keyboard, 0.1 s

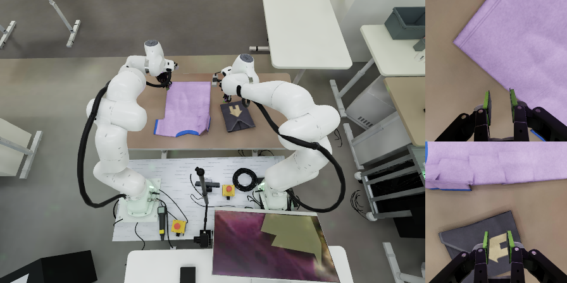R 77 1023 744, -24 97 3, 8 -1 100, 31. L -314 1067 871, 0 100 -2, 77 -1 -63, 31. Camera 1150, 0 91 41, 100 0 0

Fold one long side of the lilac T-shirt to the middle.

R> d6 r2 s12 L> a1 f2 s6 q3 x1
